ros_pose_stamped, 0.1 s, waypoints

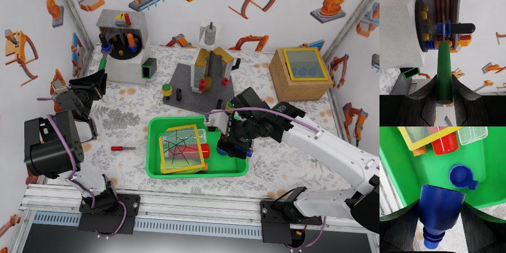R 179 -93 150, 9 46 -88, 98 -19 0, 59. L 414 374 201, 100 0 4, -4 0 100, 20. Camera -131 35 850, 47 1 -88, 5 -100 1
right_pose: {position: {x: 0.1789, y: -0.0928, z: 0.1505}, orientation: {x: -0.748, y: -0.618, z: -0.186, w: 0.154}}
right_gripper: {position: 0.0595}
left_pose: {position: {x: 0.4140, y: 0.3742, z: 0.2005}, orientation: {x: 0.490, y: 0.489, z: 0.510, w: 0.510}}
left_gripper: {position: 0.0198}

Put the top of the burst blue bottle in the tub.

right_pose: {position: {x: 0.1770, y: -0.0678, z: 0.1192}, orientation: {x: -0.724, y: -0.640, z: -0.204, w: 0.161}}
right_gripper: {position: 0.0403}
left_pose: {position: {x: 0.4142, y: 0.3745, z: 0.2003}, orientation: {x: 0.492, y: 0.490, z: 0.508, w: 0.510}}
left_gripper: {position: 0.0036}
